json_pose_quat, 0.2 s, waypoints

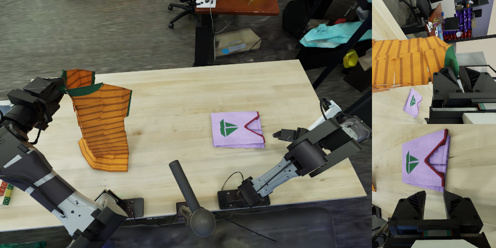R 213 -420 90, 50 55 -67, 1 -77 -64, 39. L 277 306 422, 93 -28 -25, 16 -30 94, 12. Camera -112 -20 851, 48 -3 -87, -8 -100 -1
{"right": {"position": [0.213, -0.420, 0.090], "rotation": [0.328, -0.908, 0.085, -0.245], "gripper": 0.039}, "left": {"position": [0.277, 0.306, 0.422], "rotation": [0.444, 0.685, 0.393, 0.423], "gripper": 0.012}}

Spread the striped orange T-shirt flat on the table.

{"right": {"position": [0.213, -0.420, 0.089], "rotation": [0.330, -0.909, 0.083, -0.241], "gripper": 0.040}, "left": {"rotation": [0.442, 0.688, 0.394, 0.419], "gripper": 0.000}}
